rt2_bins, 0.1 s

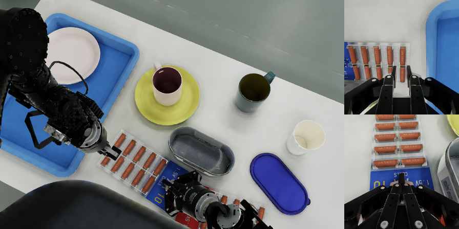R 241 51 17, 15 70 -70, 98 -21 0, 0. L 242 227 81, 3 -7 -100, 13 99 -7, 21. Camera 112 -23 1000, 30 14 -95, 42 -91 0

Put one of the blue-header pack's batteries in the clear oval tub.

0 128 128 128 128 128 128 254 127 128 125 128 128 127 192
